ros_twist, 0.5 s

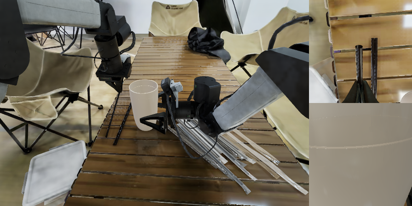R 403 94 67, -1 100 -6, 100 1 -3, 97. L 487 206 90, 22 1 -98, -1 -100 -1, 4. Camera 10 16 387, 80 11 -59, 12 -99 -2

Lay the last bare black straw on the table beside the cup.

right_twist: {linear: {x: -0.003, y: -0.065, z: 0.036}, angular: {x: 0.01, y: 0.01, z: -0.01}}
right_gripper: {position: 0.098}
left_twist: {linear: {x: 0.021, y: -0.005, z: -0.115}, angular: {x: 0.01, y: 0.32, z: 0.00}}
left_gripper: {position: 0.003}
